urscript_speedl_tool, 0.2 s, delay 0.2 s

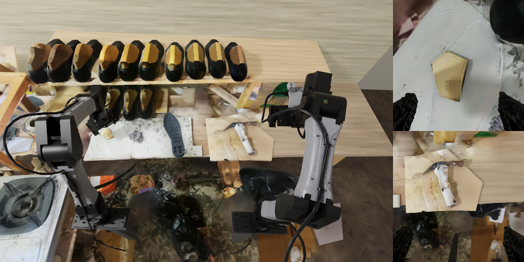R 311 593 433, -1 88 48, 100 2 -3, 94. L -410 847 561, -16 97 17, 71 -1 71, 81. Camera 917, 2 84 54, 100 -2 0

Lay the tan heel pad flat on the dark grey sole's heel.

speedl(in_tool([0.000, 0.000, 0.000, 0.00, 0.00, 0.00]), a=5) # right
rq_move(0) # right
speedl(in_tool([-0.002, 0.002, -0.004, 0.00, 0.00, 0.00]), a=5) # left
rq_move(38) # left
